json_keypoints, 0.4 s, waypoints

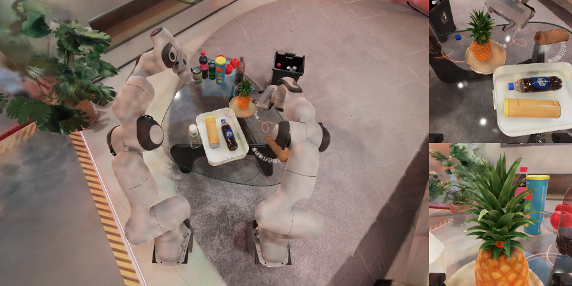R 782 -228 151, 46 80 -38, 86 -51 -2, 78. L 719 159 388, 2 -45 -89, -98 -18 7, 77. Camera -172 32 1251, 49 0 -87, 1 -100 0
{"right": {"points": [726.3, -324.6, 196.2, 739.5, -203.5, 151.9, 824.0, -253.1, 149.9]}, "left": {"points": [717.6, 212.9, 495.0, 671.7, 149.8, 391.6, 767.3, 167.3, 384.4]}}

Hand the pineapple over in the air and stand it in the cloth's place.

{"right": {"points": [733.3, -323.8, 192.3, 747.9, -201.7, 151.1, 832.4, -251.3, 150.6]}, "left": {"points": [717.5, 227.4, 513.6, 672.6, 163.4, 410.1, 770.1, 173.4, 408.1]}}
